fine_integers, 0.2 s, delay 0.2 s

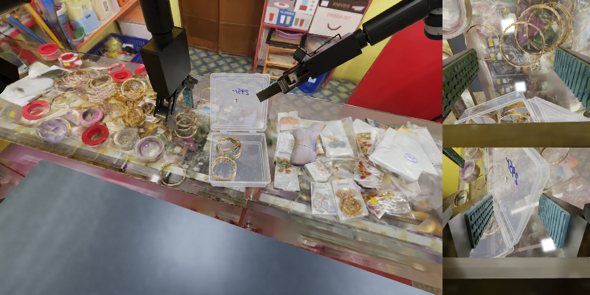R 531 39 125, -23 71 -66, 90 -11 -43, 47. L 425 231 80, 0 -1 -100, 100 -10 0, 74. Base. Head 19 57. Camera 108 19 497, 52 17 -84, 32 -95 1
53051,3910,12481,-18605,-13785,-3342,4738,42544,23114,7975,23250,21056,-173,7386,0,0,0,3268,9979

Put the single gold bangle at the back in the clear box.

53061,3910,12496,-18605,-13786,-3344,4987,50299,21919,6930,23128,20975,-220,7428,1,0,-1,3259,9969
